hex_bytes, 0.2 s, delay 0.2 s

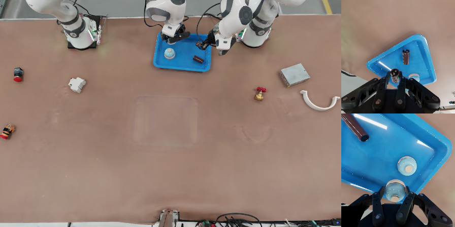R -10 982 828, -8 97 21, -92 1 -39, 64. L 161 943 749, -37 88 29, -61 1 -79, 29. Camera 1039, -2 94 34, 100 2 0

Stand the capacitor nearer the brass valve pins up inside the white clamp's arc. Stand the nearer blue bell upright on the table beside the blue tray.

7839B384D77B7FF5A7B4D9EB9AE7217CA92E757FFF
